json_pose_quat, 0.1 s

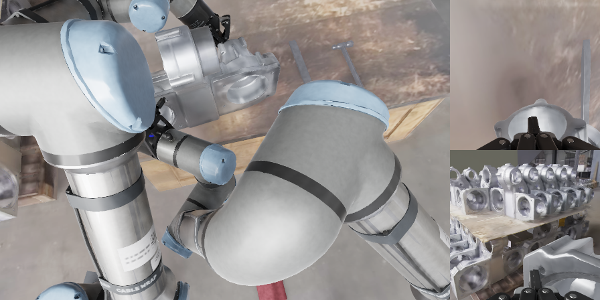R 409 367 144, 33 92 -20, 94 -34 0, 0. L 706 136 100, 2 -54 -84, 19 -83 53, 0. Camera 84 4 792, 40 12 -91, 14 -99 -7
{"right": {"position": [0.409, 0.367, 0.144], "rotation": [0.363, -0.634, -0.448, -0.515], "gripper": 0.000}, "left": {"position": [0.706, 0.136, 0.100], "rotation": [0.281, 0.955, 0.092, -0.019], "gripper": 0.000}}

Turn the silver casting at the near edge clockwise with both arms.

{"right": {"position": [0.412, 0.371, 0.141], "rotation": [0.362, -0.635, -0.446, -0.516]}, "left": {"position": [0.700, 0.129, 0.099], "rotation": [0.281, 0.954, 0.094, -0.030]}}
